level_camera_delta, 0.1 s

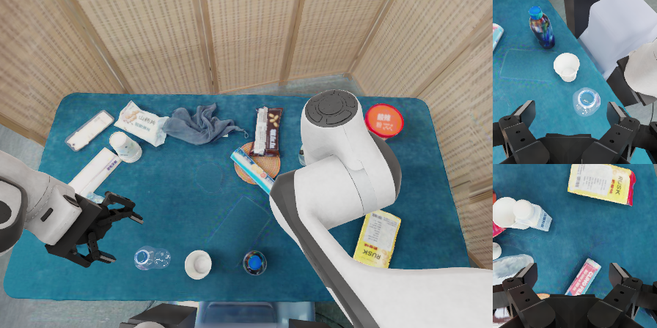R 201 623 189, 26 96 -3, -22 3 -97, 85. L -257 596 53, 46 85 -25, -53 4 -85, 85. Camera 849, 1 93 36, 100 -1 0

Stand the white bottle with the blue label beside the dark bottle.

R530500522496501498501 L491488503498498505501
